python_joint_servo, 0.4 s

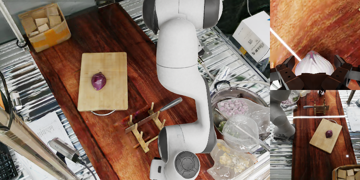R joints 35 44 20 -103 -22 142 61, 380 523 33, 0 -1 -100, -62 -78 1, 85. Camera 578 556 1000, -25 -41 -88, -87 49 2
arm.servo_j([0.619, 0.763, 0.344, -1.791, -0.389, 2.480, 1.073])
arm.gripper.move(0.085)

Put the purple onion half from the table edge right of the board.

arm.servo_j([0.662, 0.777, 0.340, -1.777, -0.393, 2.483, 1.114])
arm.gripper.move(0.081)
